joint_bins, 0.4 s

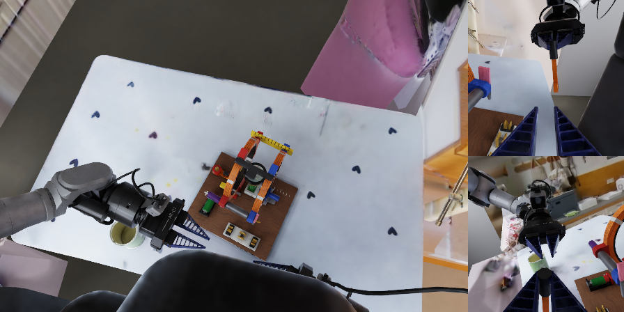R joints 16 -62 37 -119 17 -42 -36, 168 -52 238, 30 95 5, 91 -27 -30, 13. L joints -24 64 -57 -94 -23 -63 26, 195 71 200, -19 -98 -9, -96 17 20, 20. Camera 140 -12 915, 36 8 -93, 23 -97 0

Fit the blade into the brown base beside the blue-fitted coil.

128 128 128 128 128 128 128 0 146 159 147 123 138 130 152 51
